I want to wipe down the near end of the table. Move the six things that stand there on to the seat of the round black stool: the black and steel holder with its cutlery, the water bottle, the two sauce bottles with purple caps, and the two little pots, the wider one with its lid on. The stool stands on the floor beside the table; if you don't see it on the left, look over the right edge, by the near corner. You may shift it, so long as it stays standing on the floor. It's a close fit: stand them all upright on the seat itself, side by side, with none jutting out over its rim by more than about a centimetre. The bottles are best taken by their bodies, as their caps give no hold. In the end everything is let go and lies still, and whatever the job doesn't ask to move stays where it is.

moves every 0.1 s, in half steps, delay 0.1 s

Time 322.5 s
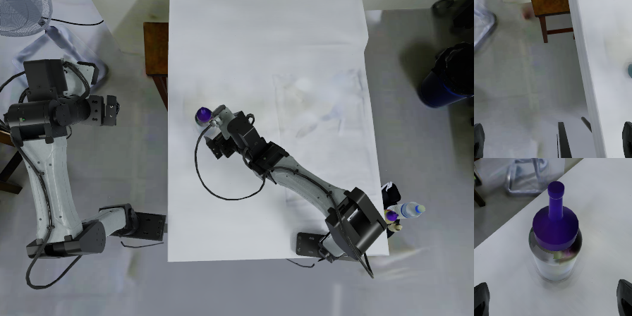C577 R494733328444562555571501570092 L422690328508588546599498487098

R499502508
R496506513
R486516523
R477524530
R469534540
R465538543
R467536542
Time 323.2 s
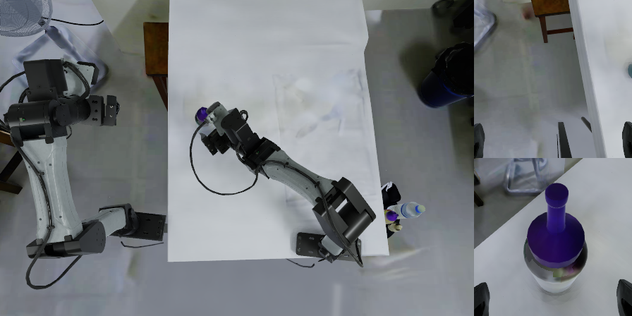C577 R491738332445563555571501570092 L422690328508588546599498487098

R469532540
R474522535
R477518530
R486510523
R491506516
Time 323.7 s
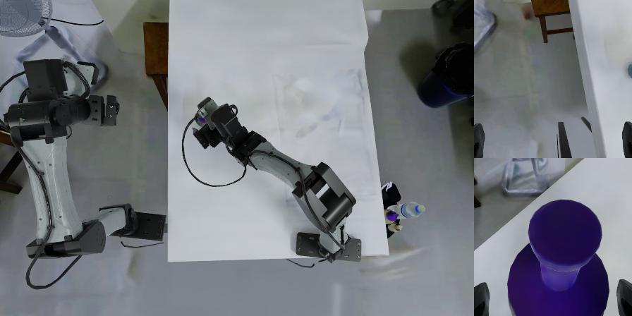C577 R484746339444563555571501570092 L422690328508588546599498487098

R498502511
R501500508
R501500506
R503502506
R503502506
R503504504
R503504504
R503504504
R503504504
R503504504
R503504504
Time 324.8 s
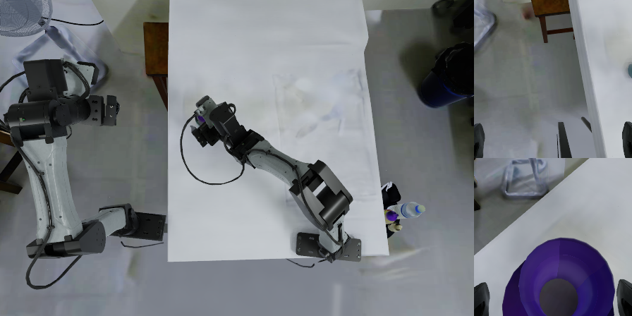C577 R483746340444562556571501570092 L422690328508588546599498487098

hold
hold
hold
hold
R500500500500500500460
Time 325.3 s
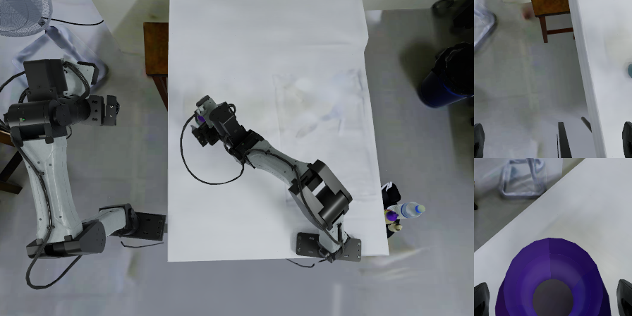C577 R483746341445562557572500569092 L422690328508588546599498487098

R500500500500500500460
R500500500500500500460
R500500498500498500460
R500500498500498500460
R500500498500498500460
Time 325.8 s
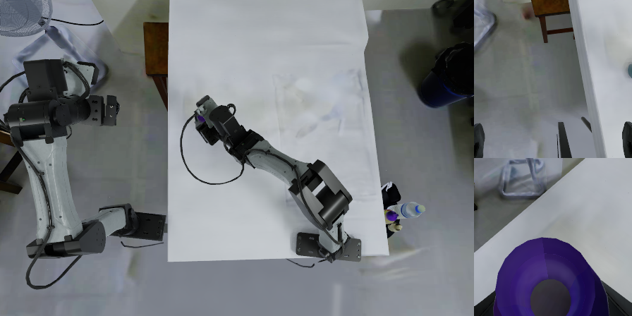C577 R483746341445562557572501569059 L422690328508588546599498487098

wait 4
R500492500
R500484500
R504466499
R506446499
R522420498
R538396497
R572382493505496505490
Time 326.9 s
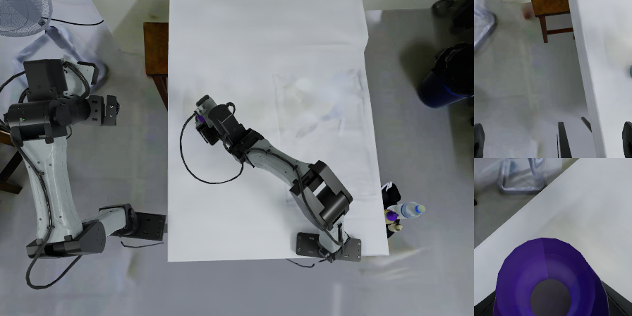C577 R484745340447565555572501569059 L422690328508588546599498487098

R599380495507494507490
R633410485507494505490
R653452469502492500490
R661488455498490498490
R658498450498488498490
